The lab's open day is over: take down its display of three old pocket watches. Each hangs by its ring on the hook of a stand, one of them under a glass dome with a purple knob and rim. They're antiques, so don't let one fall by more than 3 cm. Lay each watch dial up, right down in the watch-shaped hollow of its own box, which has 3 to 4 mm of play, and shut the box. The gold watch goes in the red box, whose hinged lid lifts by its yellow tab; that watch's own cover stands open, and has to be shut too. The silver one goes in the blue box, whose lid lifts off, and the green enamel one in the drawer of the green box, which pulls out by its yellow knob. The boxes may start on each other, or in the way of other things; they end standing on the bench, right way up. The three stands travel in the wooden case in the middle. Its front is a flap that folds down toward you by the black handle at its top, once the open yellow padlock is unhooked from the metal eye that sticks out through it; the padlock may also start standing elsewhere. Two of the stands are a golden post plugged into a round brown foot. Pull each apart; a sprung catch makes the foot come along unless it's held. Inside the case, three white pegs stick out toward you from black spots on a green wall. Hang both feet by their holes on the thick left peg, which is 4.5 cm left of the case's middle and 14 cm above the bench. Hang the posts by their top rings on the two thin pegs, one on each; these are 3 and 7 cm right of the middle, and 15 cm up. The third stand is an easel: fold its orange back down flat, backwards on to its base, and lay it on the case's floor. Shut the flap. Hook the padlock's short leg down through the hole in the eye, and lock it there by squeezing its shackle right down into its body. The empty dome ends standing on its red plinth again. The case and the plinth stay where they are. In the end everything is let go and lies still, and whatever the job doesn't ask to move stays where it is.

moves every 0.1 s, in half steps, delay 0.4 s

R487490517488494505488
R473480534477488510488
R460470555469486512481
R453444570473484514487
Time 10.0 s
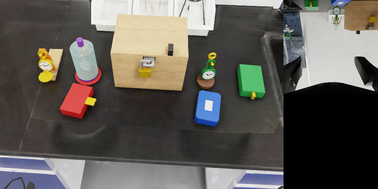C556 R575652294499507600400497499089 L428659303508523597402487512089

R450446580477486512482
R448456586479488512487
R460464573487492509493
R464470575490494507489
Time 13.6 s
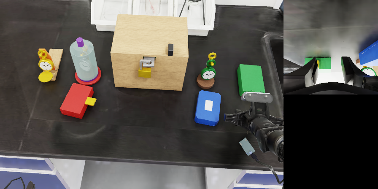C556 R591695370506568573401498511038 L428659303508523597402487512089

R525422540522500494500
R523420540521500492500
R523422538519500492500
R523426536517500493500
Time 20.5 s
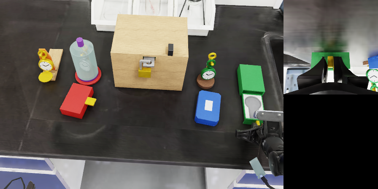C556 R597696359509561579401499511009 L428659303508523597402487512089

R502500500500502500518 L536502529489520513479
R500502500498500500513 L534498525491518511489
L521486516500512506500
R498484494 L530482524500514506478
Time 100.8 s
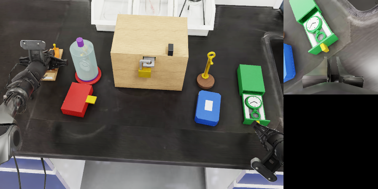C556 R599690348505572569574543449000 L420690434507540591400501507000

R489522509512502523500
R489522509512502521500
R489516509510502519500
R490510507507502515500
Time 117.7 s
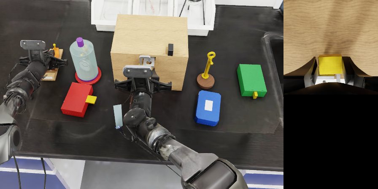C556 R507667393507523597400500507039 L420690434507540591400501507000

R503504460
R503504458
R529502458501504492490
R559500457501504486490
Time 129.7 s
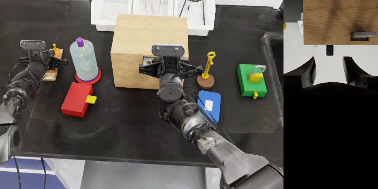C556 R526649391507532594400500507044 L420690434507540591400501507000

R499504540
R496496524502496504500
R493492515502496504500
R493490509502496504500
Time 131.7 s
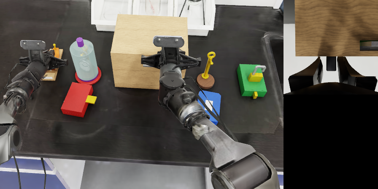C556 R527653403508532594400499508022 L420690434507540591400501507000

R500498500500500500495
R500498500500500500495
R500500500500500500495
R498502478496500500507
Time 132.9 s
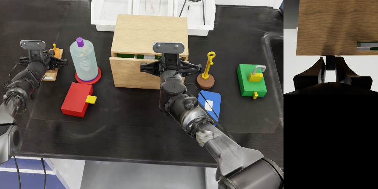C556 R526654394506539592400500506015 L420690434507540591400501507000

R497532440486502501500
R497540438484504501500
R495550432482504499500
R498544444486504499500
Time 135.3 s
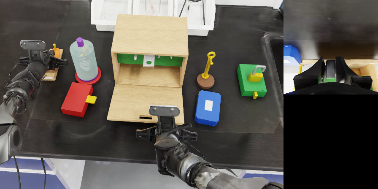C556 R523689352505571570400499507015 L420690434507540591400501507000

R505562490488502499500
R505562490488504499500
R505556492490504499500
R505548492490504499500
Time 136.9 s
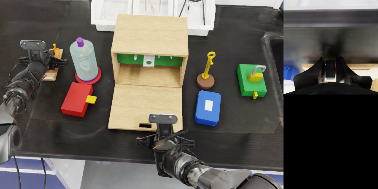C556 R523699350504577564400500507015 L420690434507540591400501507000

R504508498
R504508498
R504508498
R504508496
R500498502 L501500488498502498525
R494490506 L502500474496504496525
R496492506498502498526 L502498478498504496514
R496492504500502500526 L501496490
R500494502500500498516 L498496498
R504498498
R504498498
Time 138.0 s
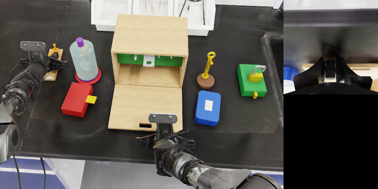C556 R523699351505577564400499508020 L421691432508542590400502508025

R506500496
R506500498
R506498498 L499496486500502498525
R504498498 L498494472500502498525
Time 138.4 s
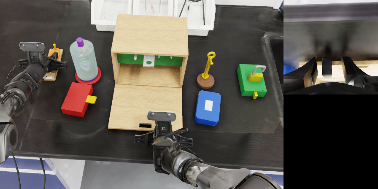C556 R522699351504577564400498508040 L421690431509542590400502508025

R504500498 L498492450502500498536
L497490436504498498523
R501478490 L496494424504494502513
R499456482 L496498420504490506500
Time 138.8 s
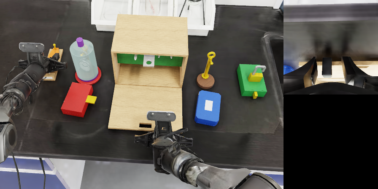C556 R522699351504577563400499508040 L421690430510542590400503509043

R498450478 L497500432505492508500
R517442483496492506500 L499498462504494506500
R537442489493484513500 L507498489506500502500
R534460495495484512500 L514498503506502502500
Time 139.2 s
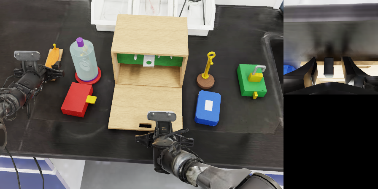C556 R523697351506577563400500509040 L419689416507544590400503506074

R539462511503484516500 L514502505506504500500
R538462521510482521500 L514504503504504500500
R546454531516480523500 L512504503504504500500
R530462528514484519500 L512506503
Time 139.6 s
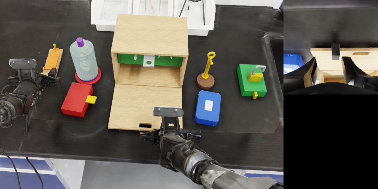C556 R529687349502579561400498506040 L417688411502543590400501502074

R526456528519486517500 L510508501
R528450530525488516500 L506510500
R539438535533490517500 L502510500
R525446532529492518500 L500508500
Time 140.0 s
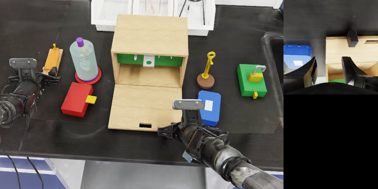C556 R538682352493577563400491500040 L418687411503541591400501503074

R525442532531494514500
R531438532533496512500
R543430535537498511500
R526440530533496510500
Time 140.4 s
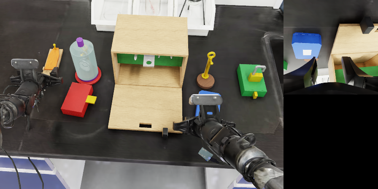C556 R547677355489571570401488496040 L419688411504541591400500504074

R528440528535500507500
R536434527537502505500
R554424530542506503500
R546428531538506503500
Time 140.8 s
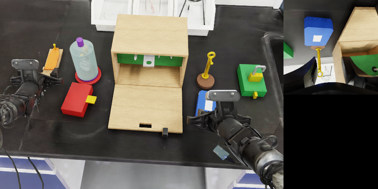C556 R556670357489563577401489495040 L419689411504542591400500504074

R548426526540508501500
R554422524540510499500
R564418521544512497500
R554426522540512499500
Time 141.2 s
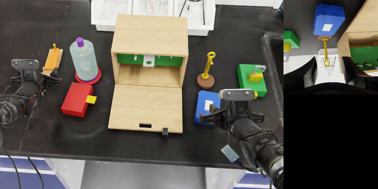C556 R564665359491556583400491496040 L419689411504542591400500504074

R548430520538510499500
R541434517534510499500
R541436515534510497500
R535438515532510498500
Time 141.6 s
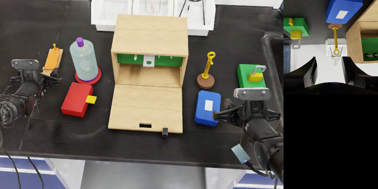C556 R573659359497547588400496499040 L419689411504542591400500504074

R531442516532510500500
R527444516530508500500
R525446516530508500500
R523448516528508500500
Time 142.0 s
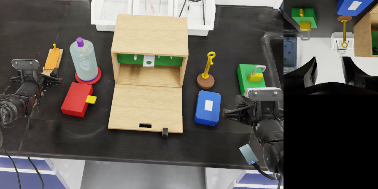C556 R579656359502542591400500502040 L419689411504542591400500504074

R523448514528506500500
R523448514528508502500
R519450515528506502500
R513452517526504502500
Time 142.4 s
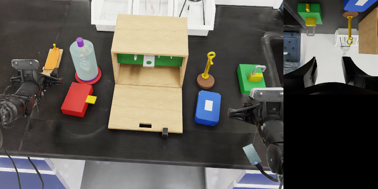C556 R582654359505539592400502504040 L419689411504542591400500504074

R509454517526504502500
R507454517524504502500
R505454516524502502500
R505456516524504502500
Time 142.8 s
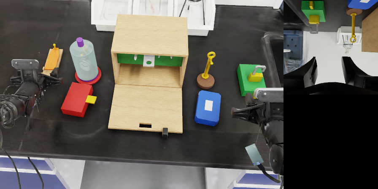C556 R584653358507538592400502506040 L419688411504542591400500504074

R505458516522504502500
R505464514520502500500
R503474510514500501500
R501482508510500499500
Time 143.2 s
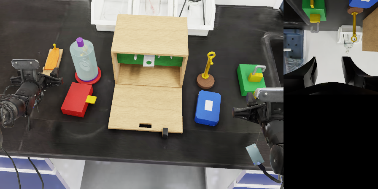C556 R584652359507536593400502507040 L419688411504542591400500504074

R500492504
R500496502
hold
hold
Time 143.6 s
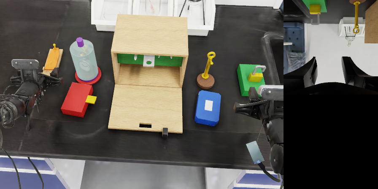C556 R585648360508529595400501508040 L419688411504542591400500504074

hold
L501524510
L502548520
L502556522
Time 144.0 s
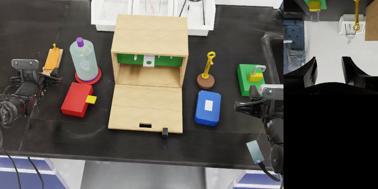C556 R585647361508527596400501508040 L419688411504542591400500504074

L502550520
L503524514
L505500510
L504488506506500500500
L504490504
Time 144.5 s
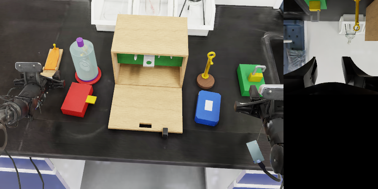C556 R585647361508527596400501508040 L419698414504544590400500504074

L504492504506500500460
L504492502504500500460
L504494502504500500460
L502496500502500500460
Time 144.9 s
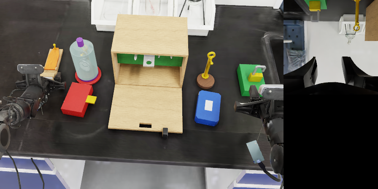C556 R585647361508527596400501508040 L419699414504543590400500504074

L502496500502500500460
L502496500502502500460
L502474500
L502452502504500500490
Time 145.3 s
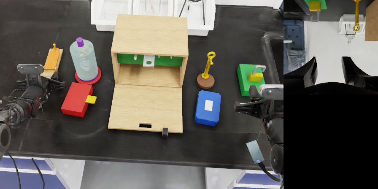C556 R585647361508528596400501508040 L419698415503542591400501504051

L502422500
L502394498
L507364485508500501490
L512350473510502501490
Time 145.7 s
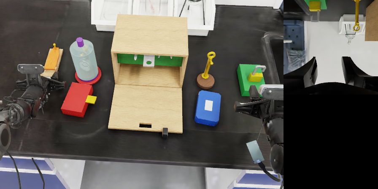C556 R585647361508528596400501508040 L419698414504542590400501504051

L515348459510502503490
L516350449510502501490
L517358438510500501490
L517364433510500501490
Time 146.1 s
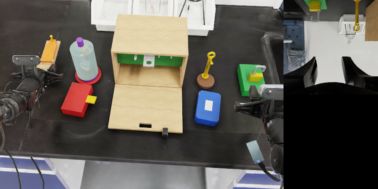C556 R585647361508528596400501508040 L420681413503540592400500503051

L516372425510500501490
L516378419508500501490
L513388413508500501490
L513396407508500501490
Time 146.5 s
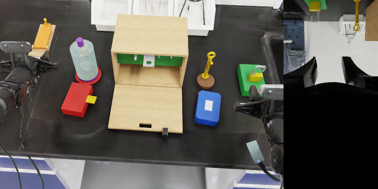C556 R585647361508528596400501508040 L423657405504535594400499504051

L516408400508500499490
L520418396508502499490
L533446411506506498490
L544470426504508496490
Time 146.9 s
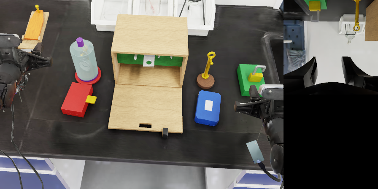C556 R585647361508528596400501508040 L426636391504528596400498505051

L552488440504510494490
L537506465500508496490
L547520480498510496490
L561528489500512494490
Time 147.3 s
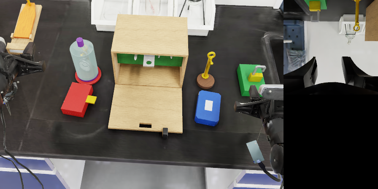C556 R585647361508528596400501508040 L431620374507521598400499507051

L577534488500516494490
L558530496500512494490
L556536500500508496490
L562544501500508496490
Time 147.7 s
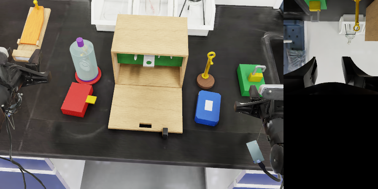C556 R585647361508528596400501508040 L440619367514519597401503513051

L574552500500508496490
L555548506498506496490
L550562504494504500490
L554572498492502503490
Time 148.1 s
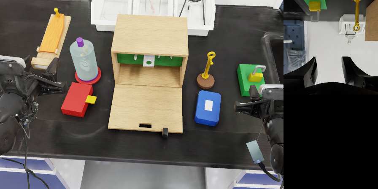C556 R585647361508528596400501508040 L449622364521517596402506520051

L564584491490502507490
L550574496490500507490
L540580493489498511490
L537586485487496515490
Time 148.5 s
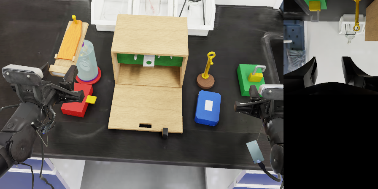C556 R585647361508528596400501508040 L460627360526515595404510525051

L540596477485496519490
L533586483487498519490
L524590478486496523490
L522594470484496527490
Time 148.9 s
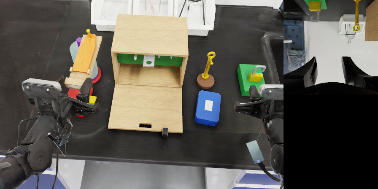C556 R585647361508528596400501508040 L467635356525518595403511523051

L521604462482496531490
L518592471484498529490
L512592469485498533490
L509594463483498537490
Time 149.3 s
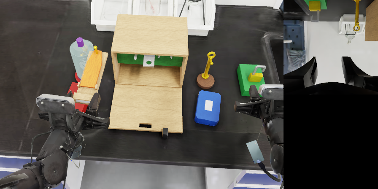C556 R585647361508528596400501508040 L470644351519525595402506518051

L507598457481498540490
L513606459479498544490
L521610462477498546490
L524594474481500540490
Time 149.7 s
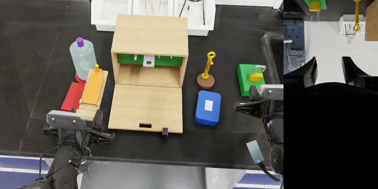C556 R585647361508528596400501508040 L470652345512532594401498513051

L545574507488502525490
L565554537495504510490
L582548554498506502490
L567542543498508502490
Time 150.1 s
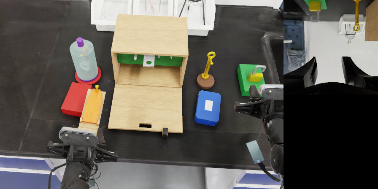C556 R585647361508528596400501508040 L470666337498543590402479508051

L562540549498510498490
L565536559500510494490
L574536573501510490490
L565534557502514494490
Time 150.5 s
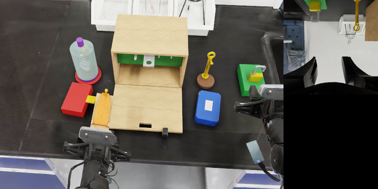C556 R585647361508528596400501508040 L478671342495544590402479505051

L563536557501514492490
L563538565501514492490
L570538577503514488490
L559532560501514492490
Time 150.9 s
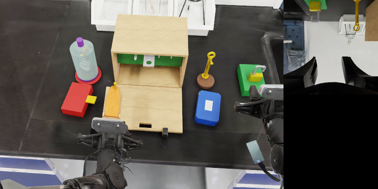C556 R585647361508528596400501508040 L484673350496543590401485503051

L555534560501514492490
L553536566503514492490
L554538574503512490490
L545540565504514494490
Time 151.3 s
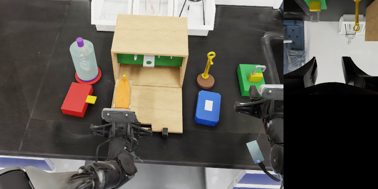C556 R585647361508528596400501508040 L492677361500542591400494502051

L534540552502514498490
L527536542500514502490
L525532538500512504490
L524520526500512504490
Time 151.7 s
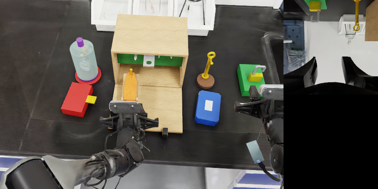C556 R585647361508528596400501508040 L497682371502541591400501502051

L522518522502514504490
L522518520502514504490
L522518520502514502490
L521514516502512502490
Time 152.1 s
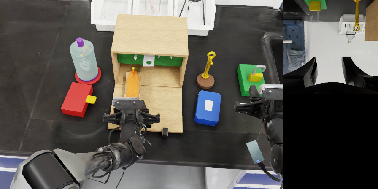C556 R585647361508528596400501508040 L498688376502541591400502501051

L521512512500512502490
L521512508502512502490
L521514508502512502490
L519518509502512502490
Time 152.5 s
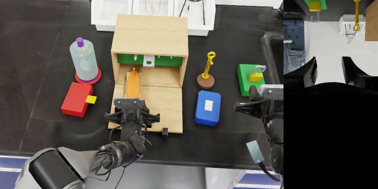C556 R585647361508528596400501508040 L498691378502541591400501502051

L517512507502512504490
L517504507502512504490
L515496509502510502490
L515496509502510502490
